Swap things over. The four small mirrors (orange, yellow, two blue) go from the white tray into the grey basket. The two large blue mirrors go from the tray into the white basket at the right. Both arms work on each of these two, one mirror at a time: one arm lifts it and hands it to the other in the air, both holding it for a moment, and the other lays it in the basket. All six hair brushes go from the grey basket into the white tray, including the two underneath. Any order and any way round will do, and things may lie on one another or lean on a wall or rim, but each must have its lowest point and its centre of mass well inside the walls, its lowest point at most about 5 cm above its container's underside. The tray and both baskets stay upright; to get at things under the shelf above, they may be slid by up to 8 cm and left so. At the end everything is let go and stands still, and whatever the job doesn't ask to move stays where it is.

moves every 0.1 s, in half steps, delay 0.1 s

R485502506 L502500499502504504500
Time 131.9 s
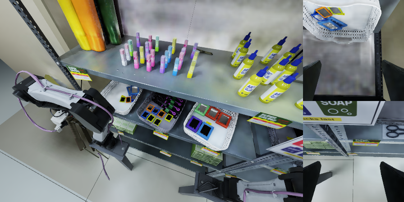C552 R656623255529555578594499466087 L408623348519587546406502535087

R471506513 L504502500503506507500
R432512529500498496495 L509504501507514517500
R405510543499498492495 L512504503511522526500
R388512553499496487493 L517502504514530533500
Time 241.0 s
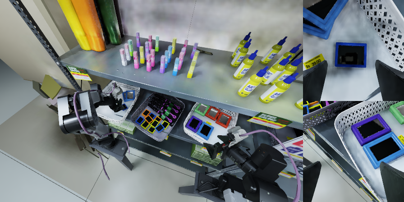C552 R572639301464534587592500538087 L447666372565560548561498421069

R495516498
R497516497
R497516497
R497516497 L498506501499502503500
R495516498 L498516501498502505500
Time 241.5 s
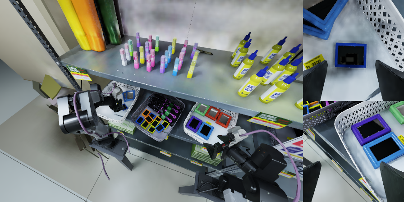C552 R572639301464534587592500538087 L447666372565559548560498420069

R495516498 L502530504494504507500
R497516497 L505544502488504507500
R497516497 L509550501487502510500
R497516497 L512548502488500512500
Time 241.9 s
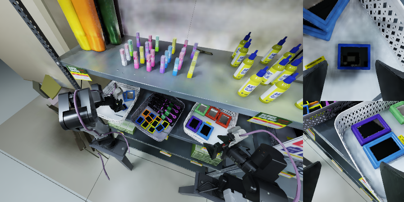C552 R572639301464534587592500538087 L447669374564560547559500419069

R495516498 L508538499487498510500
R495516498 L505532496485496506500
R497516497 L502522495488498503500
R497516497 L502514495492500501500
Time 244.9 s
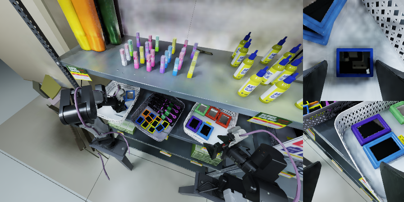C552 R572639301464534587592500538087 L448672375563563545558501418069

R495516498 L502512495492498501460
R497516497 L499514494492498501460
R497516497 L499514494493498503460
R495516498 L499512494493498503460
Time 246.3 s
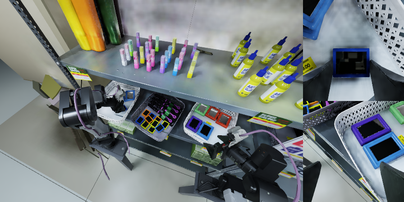C552 R572639301464534587592500538087 L448671370564564541558494419052

R495516498 L478434525518502505490
R497516497 L485454522515504504490
R497516497 L491468519512502502490
R497516497 L493474518512502502490
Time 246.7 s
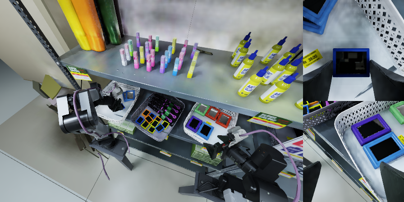C552 R572639301464534587592500538087 L446665370564564542558497418052

R495516498 L495474518509500501490
R495516498 L495476518509500501490
R497516497 L495476518509500501490
R497516497 L495476518507500501490
R497516497 L495476518507500501490
R495516498 L495476518508500503490
R495516498 L495476518508500503490
R497516497 L495476518507500501490
R497516497 L495476518507500501490
R497516497 L495476518508500503490
R495516498 L495478518508500503490
R495516498 L495478518507500501490
R497516497 L495478518507500501490
R497518497 L495478518507500501490
R497516497 L495478518507500501490
R495516498 L495478518507500501490
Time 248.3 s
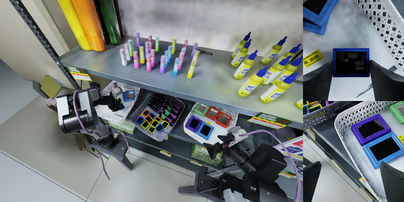C552 R572639301464534587592500538087 L446665371564564543557497418052

R495516498 L497482512507500501490
R497518497 L499488507
R497516497 L499492503
R497516497 L499494503
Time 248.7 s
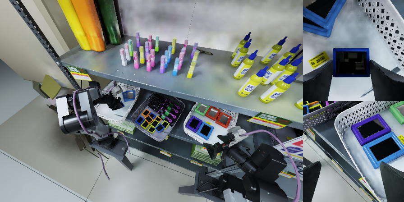C552 R572639301464534587592500538087 L445663372564563544557500418052

R495516498 L499494503
R495516498 L499494503
R497516497 L499494503
R497516497 L499496503
R497516497
R495516498
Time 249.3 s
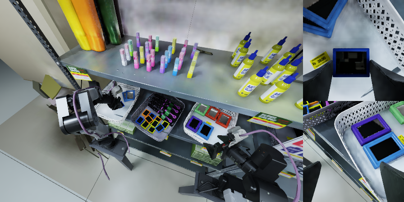C552 R572639301464534587592500538087 L445662372564563545557501418052

R495516498
R497516497 L508494508501498497490
R497516497 L515488515504496494490
R497516497 L532468534510488489490
R495516498 L549456542512484482490
R495516498 L569452540505478472490
R497516497 L579462531496476465490
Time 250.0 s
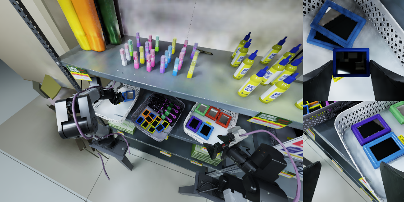C552 R572639301464534587592500538087 L448653383563553557560514421052

R497516497 L596478522486476462490
R495516498 L602488519481474467490
R495516498 L612506506473474472490
R497516497 L611518500470472480490
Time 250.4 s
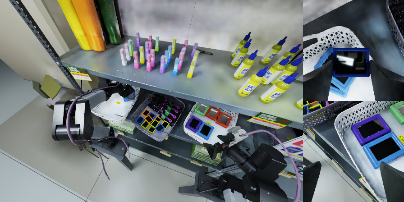C552 R572639301464534587592500538087 L466642390569537562564510424052

R497516497 L606532483467472490490
R497516497 L599540473469472498490
R495516498 L582538452475472507490
R495516498 L568534436481472511490
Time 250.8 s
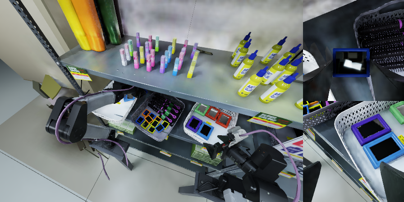C552 R572639301464534587592500538087 L488643384570541559565498424052

R497516497 L541534417486472513490
R497516497 L518536405490472513490
R497516497 L489558403489472516490
R495516498 L473574407488472518490
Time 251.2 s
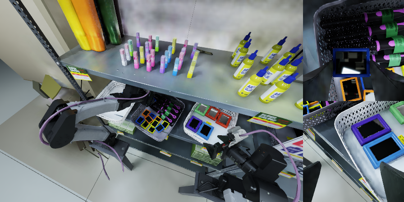C552 R572639301464534587592500538087 L500645366567548556566496425052

R495516498 L462576421491474519490
R497516497 L461572430492476517490
R497516497 L461570445496476515490
R497516497 L463570455497478512490
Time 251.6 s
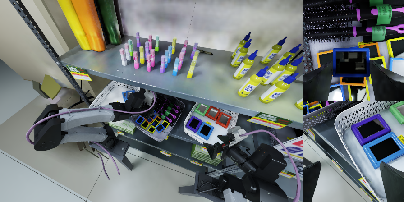C552 R572639301464534587592500538087 L499654350562556555568497427052

R495516498 L470570480498480512490
R495516498 L476568500499482509490
R497516497 L481558511501484508490
R497516497 L479554507498488512490
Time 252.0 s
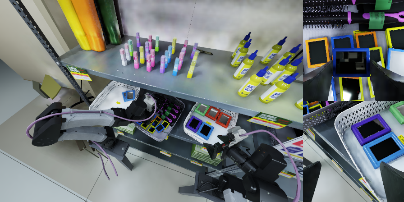C552 R572639301464534587592500538087 L499660346559557557571497429052

R497516497 L477542503500488511490
R495516498 L479534502499490509490
R495516498 L477530503501490508490
R497514497 L477530501501490508490
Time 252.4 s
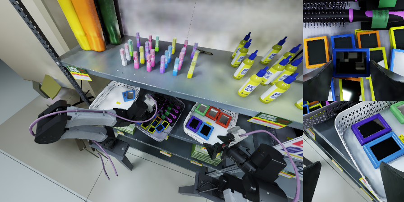C552 R572640301464534587592500538087 L499663347558558557572497430052

R497512497 L477530501499490509490
R495512498 L477530501499490509490
R495512498 L478530501501492508490
R497512499 L478530501501492508490
R497512499 L477530501499492509490
R497512499 L477530501500492511490
